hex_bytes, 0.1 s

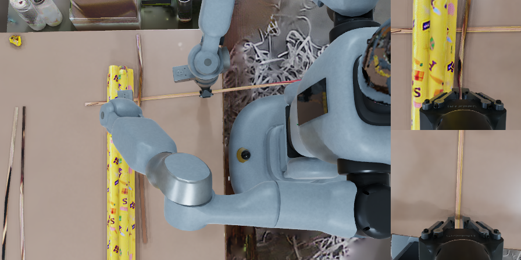R 27 1349 354, 0 100 0, -13 0 99, 16. L -179 1342 208, 0 100 0, 100 0 8, 6. Camera 1361, 0 99 17, 100 0 0

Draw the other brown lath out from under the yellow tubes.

800800800800800800FB07FF7F77FF800800800FDF
